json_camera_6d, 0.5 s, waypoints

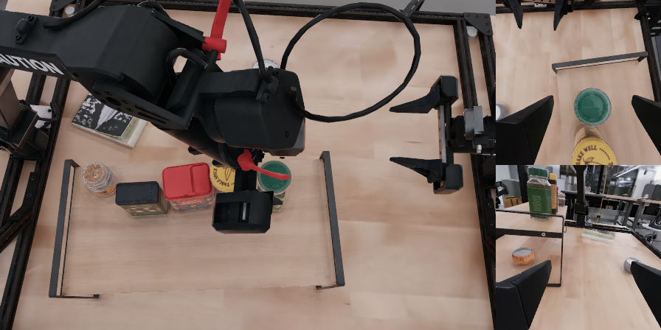R 246 -51 648, -99 -4 14, 6 -98 21, 80. L 35 4 494, 53 32 79, -8 94 -32, 80. Camera 751, 1 -33 -94
{"right": {"position": [0.246, -0.051, 0.648], "rotation": [-0.131, -0.217, -0.967, 0.065, -0.976, 0.210], "gripper": 0.080}, "left": {"position": [0.035, 0.004, 0.494], "rotation": [0.845, -0.105, -0.524, -0.083, 0.942, -0.324], "gripper": 0.080}}

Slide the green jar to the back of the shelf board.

{"right": {"position": [0.246, -0.051, 0.648], "rotation": [-0.132, -0.217, -0.967, 0.065, -0.976, 0.210], "gripper": 0.080}, "left": {"position": [0.033, 0.019, 0.531], "rotation": [0.830, -0.110, -0.547, -0.086, 0.944, -0.320], "gripper": 0.066}}
